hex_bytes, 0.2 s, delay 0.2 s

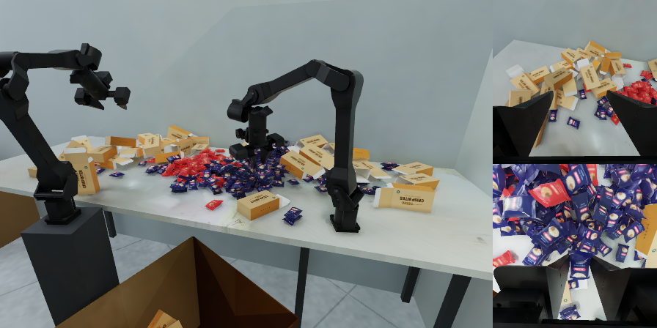R 40 304 807, 3 98 21, 87 -13 48, 27. L -511 134 975, 5 67 74, 100 -2 -5, 86. Camera 405, 0 35 94, 100 0 0

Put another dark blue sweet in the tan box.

7598AC8607DB739C4CBD4800800800800800800000
